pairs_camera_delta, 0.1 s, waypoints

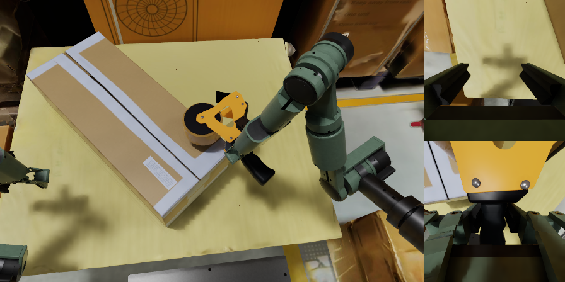R 75 26 715, -16 31 94, 81 -51 31, 35. L -468 116 730, -8 42 90, 99 -10 13, 75. Camera 860, 7 -44 -89

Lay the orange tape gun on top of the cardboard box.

R: position x=-38 y=+2 z=-2 rotation rx=+1.0 ry=-6.9 rz=-13.9 grip=-35 | L: position x=+0 y=+0 z=+0
